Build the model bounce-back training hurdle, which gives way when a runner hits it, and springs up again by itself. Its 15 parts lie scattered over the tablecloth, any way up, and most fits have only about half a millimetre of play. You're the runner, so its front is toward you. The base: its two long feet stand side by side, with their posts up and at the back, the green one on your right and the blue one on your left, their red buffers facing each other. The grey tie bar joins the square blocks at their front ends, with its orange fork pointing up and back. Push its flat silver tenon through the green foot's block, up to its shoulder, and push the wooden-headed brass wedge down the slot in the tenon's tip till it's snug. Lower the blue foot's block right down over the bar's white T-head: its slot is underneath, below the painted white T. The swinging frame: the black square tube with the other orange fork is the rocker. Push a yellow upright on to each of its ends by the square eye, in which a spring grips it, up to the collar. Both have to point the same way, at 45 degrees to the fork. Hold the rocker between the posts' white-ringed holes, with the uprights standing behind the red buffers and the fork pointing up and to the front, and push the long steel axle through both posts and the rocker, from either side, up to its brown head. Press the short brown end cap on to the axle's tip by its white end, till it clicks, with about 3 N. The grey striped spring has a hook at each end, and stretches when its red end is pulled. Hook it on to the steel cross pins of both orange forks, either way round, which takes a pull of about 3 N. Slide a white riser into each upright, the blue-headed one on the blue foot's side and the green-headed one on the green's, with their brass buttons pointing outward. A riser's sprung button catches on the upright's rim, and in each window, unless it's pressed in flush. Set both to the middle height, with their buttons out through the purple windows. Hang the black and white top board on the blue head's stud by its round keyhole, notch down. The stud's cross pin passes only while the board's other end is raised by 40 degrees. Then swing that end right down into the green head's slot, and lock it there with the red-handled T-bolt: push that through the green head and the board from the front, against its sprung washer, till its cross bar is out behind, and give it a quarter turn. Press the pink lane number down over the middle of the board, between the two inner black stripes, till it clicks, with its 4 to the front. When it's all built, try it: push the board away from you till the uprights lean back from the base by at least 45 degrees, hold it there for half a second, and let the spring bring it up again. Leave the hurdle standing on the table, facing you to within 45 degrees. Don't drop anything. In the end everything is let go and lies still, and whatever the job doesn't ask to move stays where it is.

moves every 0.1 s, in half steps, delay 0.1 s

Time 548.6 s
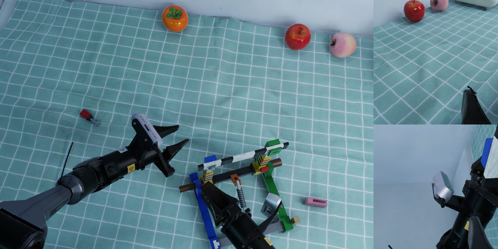C566 R506697301436507576503600493026 L496715343579528555557500418034

R453512421486444441500 L400542634465432512500
R483512422494448436500 L389556617459430511500
R506504422500452435500 L383570604453426512500
R532494420508458438500 L363576589445416509500
